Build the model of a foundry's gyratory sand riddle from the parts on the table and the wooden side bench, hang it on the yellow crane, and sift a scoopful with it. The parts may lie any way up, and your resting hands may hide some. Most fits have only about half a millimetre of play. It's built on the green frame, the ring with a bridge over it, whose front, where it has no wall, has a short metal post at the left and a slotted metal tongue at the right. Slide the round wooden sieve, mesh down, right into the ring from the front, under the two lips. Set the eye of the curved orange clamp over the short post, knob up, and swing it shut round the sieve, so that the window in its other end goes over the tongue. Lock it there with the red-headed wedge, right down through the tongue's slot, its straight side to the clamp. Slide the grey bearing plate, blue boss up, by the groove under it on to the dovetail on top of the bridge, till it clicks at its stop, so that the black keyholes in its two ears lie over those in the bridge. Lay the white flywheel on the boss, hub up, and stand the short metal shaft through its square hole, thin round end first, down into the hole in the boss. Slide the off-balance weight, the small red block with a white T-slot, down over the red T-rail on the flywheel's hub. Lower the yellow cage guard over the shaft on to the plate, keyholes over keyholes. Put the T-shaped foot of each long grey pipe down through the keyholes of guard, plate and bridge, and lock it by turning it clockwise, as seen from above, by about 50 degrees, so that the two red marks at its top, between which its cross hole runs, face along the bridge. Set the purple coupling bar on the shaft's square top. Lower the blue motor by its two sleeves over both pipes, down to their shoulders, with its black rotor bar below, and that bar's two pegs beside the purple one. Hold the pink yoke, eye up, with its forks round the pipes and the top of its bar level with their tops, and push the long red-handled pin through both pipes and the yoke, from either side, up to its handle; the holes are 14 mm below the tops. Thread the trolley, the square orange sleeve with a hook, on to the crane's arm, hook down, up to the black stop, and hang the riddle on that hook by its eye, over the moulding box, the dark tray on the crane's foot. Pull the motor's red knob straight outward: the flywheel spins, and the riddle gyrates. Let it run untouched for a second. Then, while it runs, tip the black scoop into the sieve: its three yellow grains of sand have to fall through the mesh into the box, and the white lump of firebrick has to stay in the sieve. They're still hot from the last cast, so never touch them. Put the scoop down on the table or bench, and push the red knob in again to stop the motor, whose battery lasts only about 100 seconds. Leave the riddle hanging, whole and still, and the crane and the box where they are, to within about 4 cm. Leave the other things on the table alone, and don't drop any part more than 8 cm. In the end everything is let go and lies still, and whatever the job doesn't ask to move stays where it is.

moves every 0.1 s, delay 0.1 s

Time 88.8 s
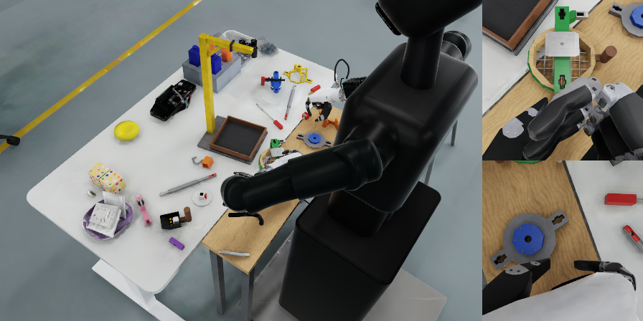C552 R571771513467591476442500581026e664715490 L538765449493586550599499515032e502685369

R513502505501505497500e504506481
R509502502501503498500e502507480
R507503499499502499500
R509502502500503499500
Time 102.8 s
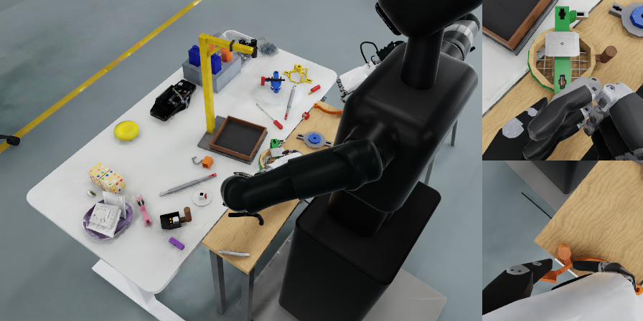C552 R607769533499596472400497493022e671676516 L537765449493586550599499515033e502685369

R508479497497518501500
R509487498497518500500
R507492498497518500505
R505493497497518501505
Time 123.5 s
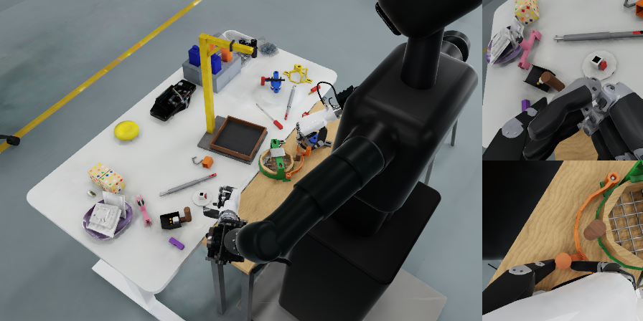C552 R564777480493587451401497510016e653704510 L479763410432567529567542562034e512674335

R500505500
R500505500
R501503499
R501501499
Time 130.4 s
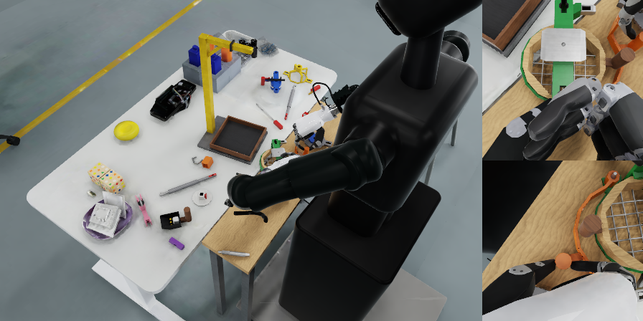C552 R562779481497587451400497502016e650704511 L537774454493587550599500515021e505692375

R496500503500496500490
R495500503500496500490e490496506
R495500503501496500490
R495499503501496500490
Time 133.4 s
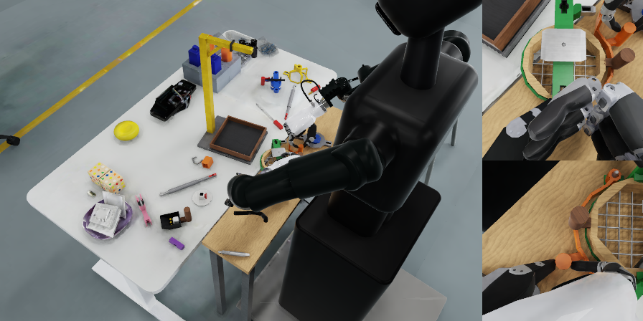C552 R557779484506588453402498483016e640702515 L537774454493586550599500515021e505692375

R494500502500497500490
R494499502500496500490
R494499502500496500490
R494499501501496501490
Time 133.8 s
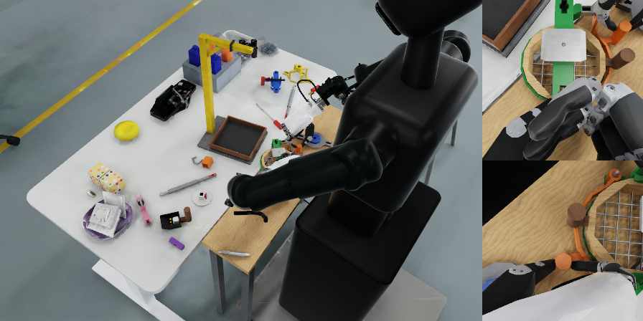C552 R556779484509588453402498478016e637702515 L537774454493587550599500515021e505692375

R494499501501497501490
R500500500500500500490
R500500500500500500490
hold
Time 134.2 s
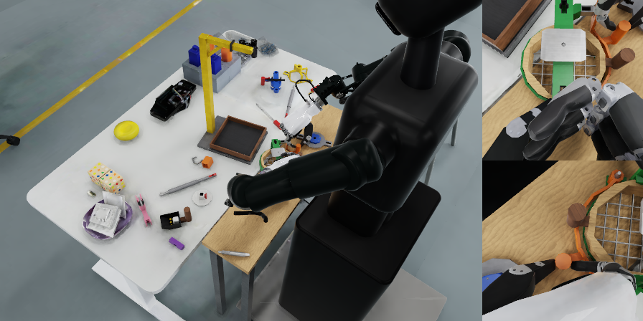C552 R555779485510588453403498475016e636702515 L537774454493586550599500515021e505692375

hold
hold
R501499500501501500490
R502498499502503500490
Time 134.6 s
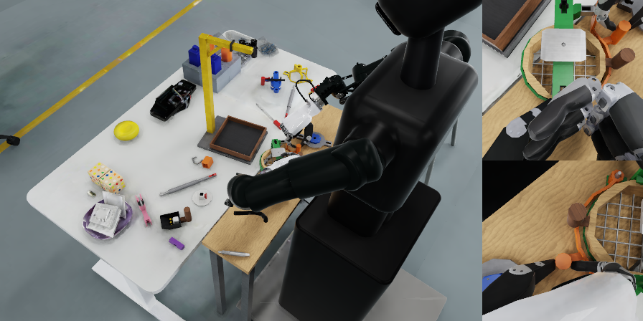C552 R555779485510588454403498475016e636702515 L537774454493586550599500515021e505692375

R504498499502504500490
R502499499
R502499499501502500490
R503500499500503500490
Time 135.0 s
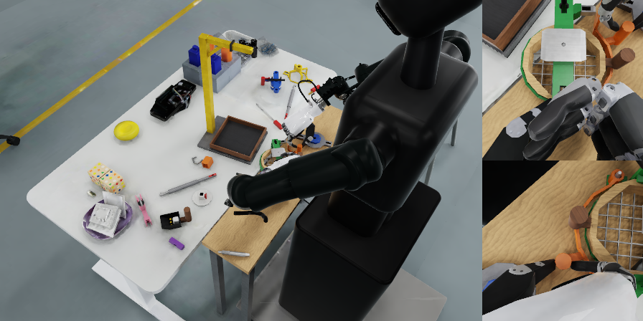C552 R556779484509589455402499479016e638702515 L537774454493586550599500515021e505692375

R504500499500504501490
R502500499e502496503
Re499496503
R498497501
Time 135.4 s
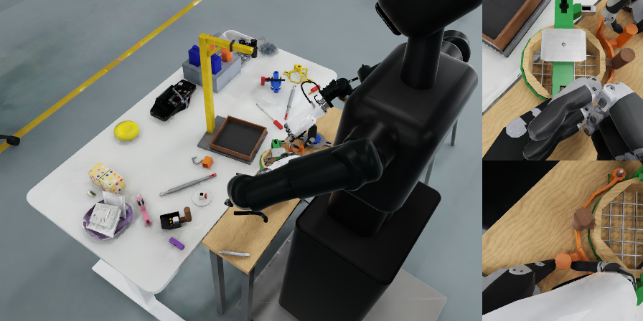C552 R558780484507589455402499483016e640701516 L537774454493587550599500515021e505692375

R498498501
R498498501
hold
hold
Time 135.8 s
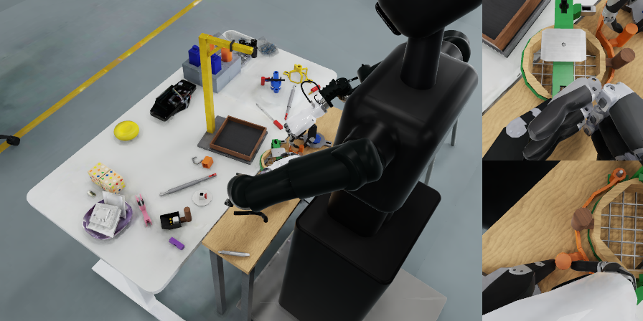C552 R558779484507589455402499482016e640701516 L537774454493587550599500515021e505692375

hold
hold
R499499501501499500490
hold
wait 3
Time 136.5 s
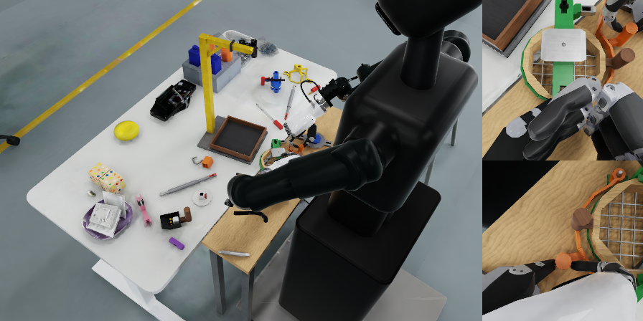C552 R557779484507589456402499482016e639701516 L537774454493586550599500515021e505692375

R498500501501498500490
R497500501500496500490
R496501502500496500490
R497501501
R497501501500497500490
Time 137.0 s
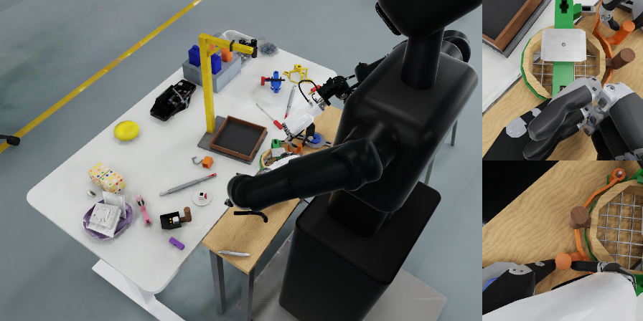C552 R556779484509590456403498477016e637700516 L537774454493586550599500515021e505692375

R496501501500496500490
R496500501501496500490
R497500501501497500490
R496501501500497500490
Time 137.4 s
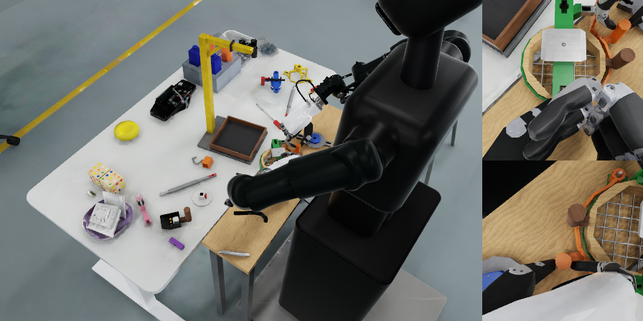C552 R555779485510590457404498473016e635700516 L537774454493586550599500515021e505692375

R495501501500496500490e488496502
R495500501500496500490e487495503
R495499502500496500490
R496500501500496500490
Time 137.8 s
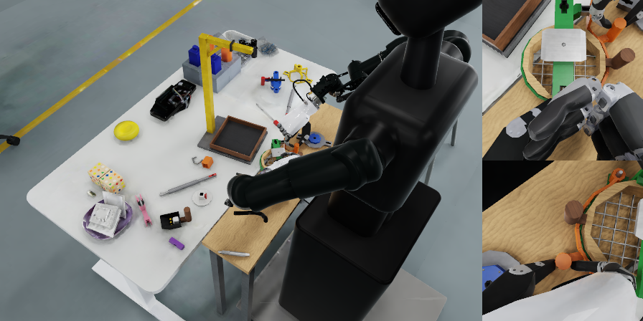C552 R553779485513590457405498468016e631699517 L537774454493586550599500515021e505692375

R496500501500496500490
R495500501500496500490
R496500500501497500490
R496500500501497500490
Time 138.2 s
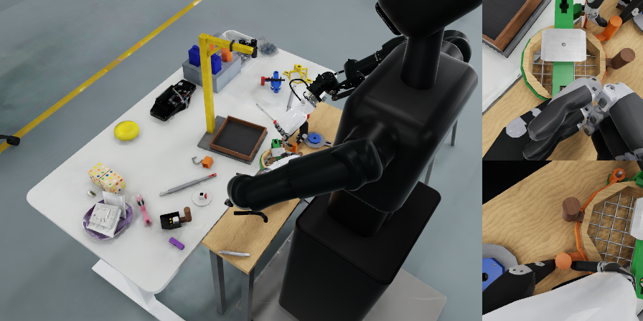C552 R552779486515590458407498463016e628699517 L537774454493586550599500515021e505692375

R496500501500496500490
R495500501500496500490
R495501500500497500490e487495500
R497501500e491495501
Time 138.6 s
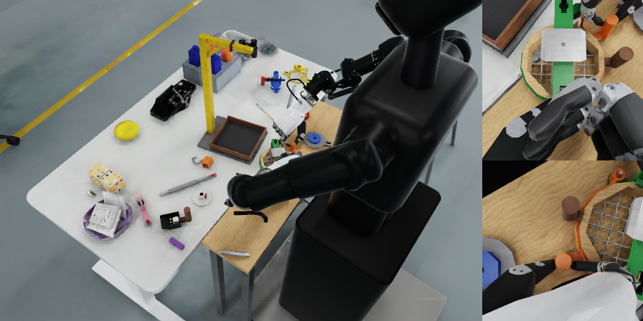C552 R550779486517590459409498459016e625699516 L537774454493586550599500515021e505692375

R498499500
hold
hold
R499499500500499500515
R499499500500499500515
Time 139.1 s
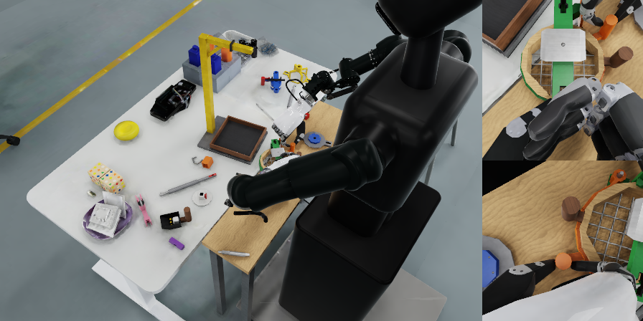C552 R550779486517590459409498458016e623697517 L537774454492586550599500515021e505692375

R499500500500500500512
hold
hold
hold
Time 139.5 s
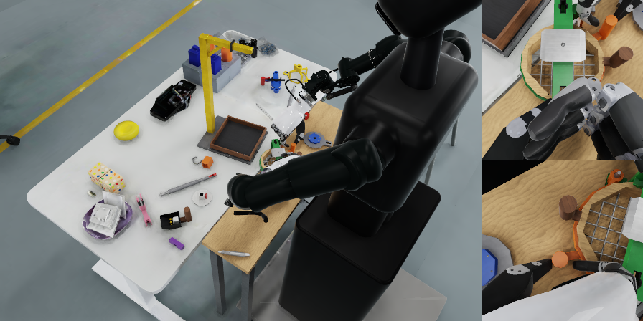C552 R549779486517590459409498458022e623697517 L537774454493587550599500515021e505692375

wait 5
L500500500500500500520
L500500500500500500520
L500500500500500500516
hold
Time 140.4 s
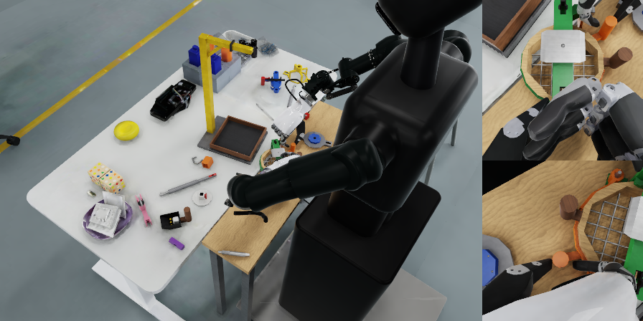C552 R549779486517590459409498458022e623697516 L537774454493586550599500515031e505692375

hold
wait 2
L501492495
L501483490
L500479487
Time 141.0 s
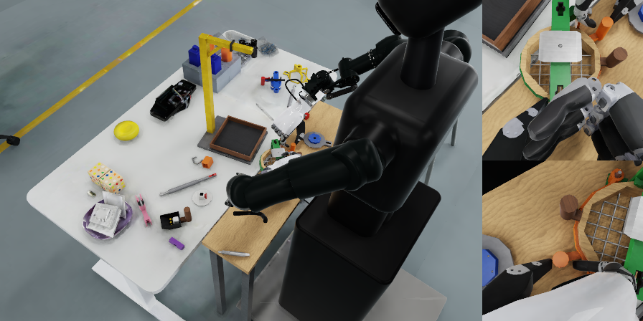C552 R549779486517590459409498458022e623697516 L538772453493586550599499515031e504690374

L500479487
L500488492
L498497497
L498501498
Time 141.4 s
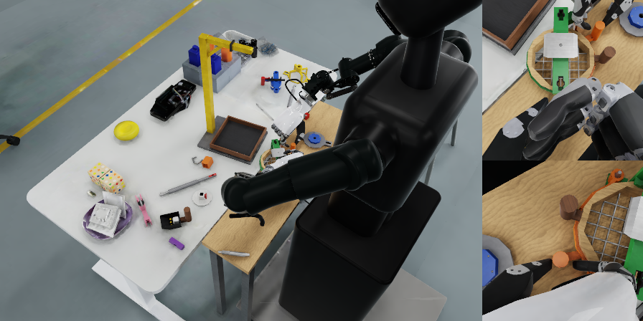C552 R549779486517590459409498458022e623697516 L539765449493586550599499515032e502685368

L498501499
L498500499
L498500499
hold
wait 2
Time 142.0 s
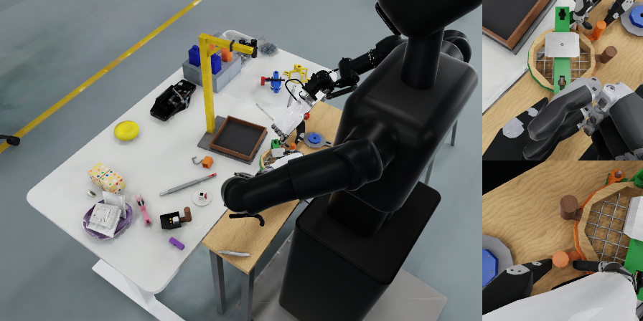C552 R549779486517590459409498458022e623697517 L538765449493586550599500515032e502685368

R500494500
R500489500
R498485502
R498484503
R498484502
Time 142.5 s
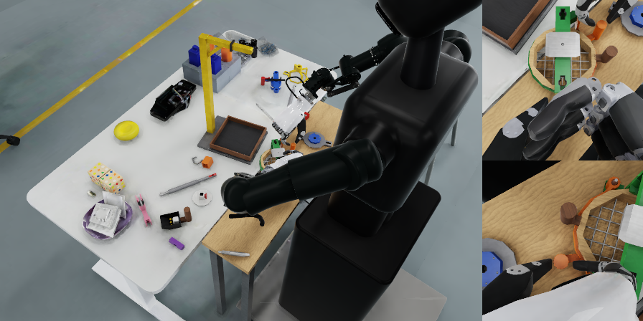C552 R550775485518589459409499458022e624695518 L538765449493586550599500515032e502685368

R498485502
R499485506501501501500
R501486509502502501500e505485509
R503489512503504500500e508486508
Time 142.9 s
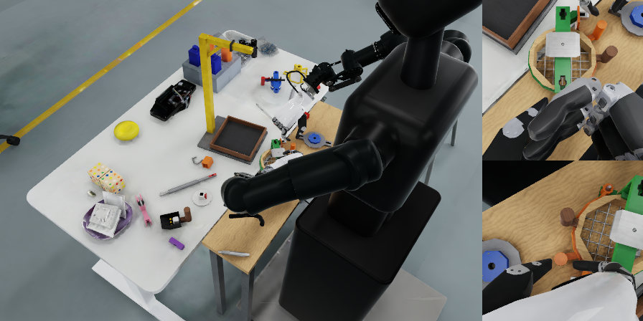C552 R550770486517589459409499459022e626692520 L538765449493586550599500515032e502685368

R503491515503505501500
R505494516503506501500
R505497511502504500500
R504498510501504500500
